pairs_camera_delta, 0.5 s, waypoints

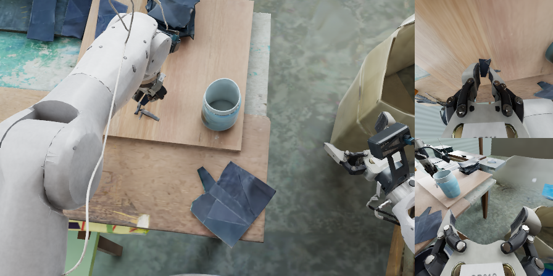R 285 -22 848, -48 -75 45, 87 -46 17, 125. L -135 -98 974, -5 27 96, 87 48 -9, 17. Camera 930, 0 -34 -94

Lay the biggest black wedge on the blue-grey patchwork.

R: position x=+0 y=+0 z=+0 grip=+1 | L: position x=-53 y=+9 z=-7 rotation rx=+17.4 ry=-10.1 rz=+26.5 grip=-7
